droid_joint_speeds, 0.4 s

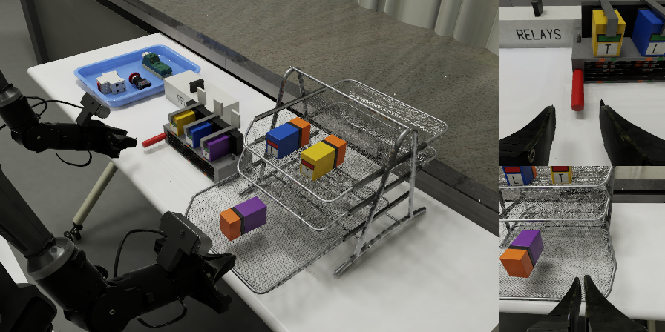R joints -46 79 -13 -63 -58 27, 292 -365 133, 94 8 -32, 8 -100 0, 0. L joints -45 112 -34 -54 -53 14, 362 133 59, 91 3 -41, 4 -100 0, 41. Camera 4 -789 704, 49 63 -61, 79 -61 1

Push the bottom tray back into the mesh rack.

[0.03, 0.09, 0.02, 0.05, 0.00, -0.11, 1.00, 0.05, 0.07, -0.04, 0.07, -0.01, -0.03, 0.60]
